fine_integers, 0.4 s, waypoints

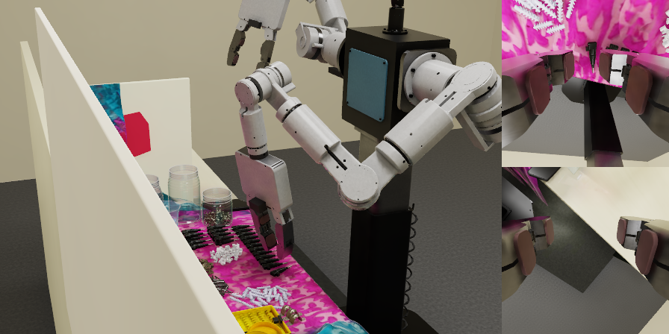R 256 -522 408, 30 -3 -95, 61 -76 22, 101. L 438 211 82, -22 -8 -97, 25 -97 2, 47. Camera 1044 1641 870, -33 -88 -34, -94 35 0
25630,-52167,40837,27991,10198,4137,10100,43772,21055,8247,30457,3907,-3534,4666

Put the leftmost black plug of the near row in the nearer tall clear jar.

25627,-52168,40842,27984,10196,4134,10100,43093,19141,5207,30183,5736,-3786,5018
